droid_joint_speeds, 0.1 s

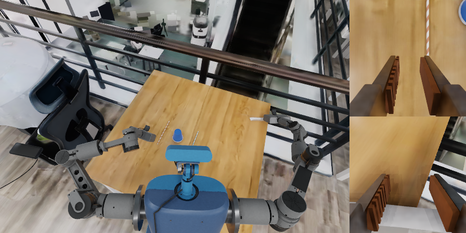R joints 13 52 -16 129 37 -46, 681 -614 18, 72 4 -69, 6 -100 0, 34. L joints -42 49 -112 -82 78 -54, 426 223 126, 42 -15 -90, -35 -94 0, 17. Camera -121 35 1138, 57 2 -82, 4 -100 0

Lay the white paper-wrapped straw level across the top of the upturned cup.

[0.17, 0.06, 0.15, -0.39, 0.43, 0.25, 0.49, 0.02, 0.00, -0.01, 0.02, 0.00, -0.01, 0.74]
